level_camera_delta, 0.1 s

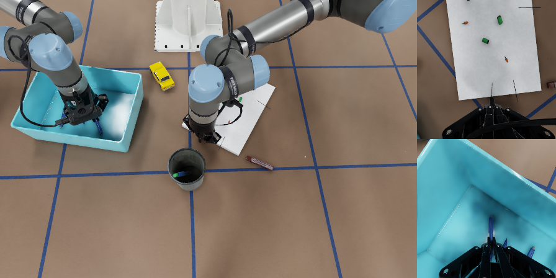R -333 784 421, 0 100 0, -90 0 -44, 9. L 14 782 352, 0 100 0, 80 0 -61, 0. Camera 802, 4 91 41, 100 -5 0

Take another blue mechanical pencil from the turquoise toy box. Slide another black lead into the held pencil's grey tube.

R501466499500500500491 L499450501493490511499
